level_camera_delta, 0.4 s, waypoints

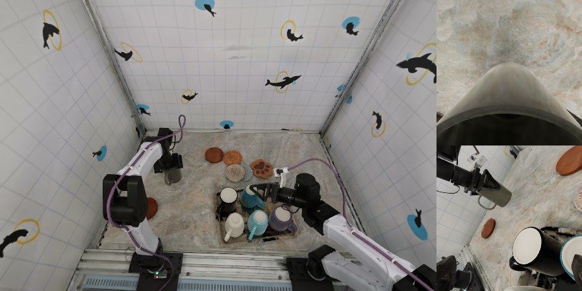R 144 660 359, -83 30 48, 52 73 45, 95. L -236 740 503, -2 98 22, 98 -3 22, 80. Camera 864, -1 75 66, 100 1 0

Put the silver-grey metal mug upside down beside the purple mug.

R459448508494480547501 L553402483531480446459
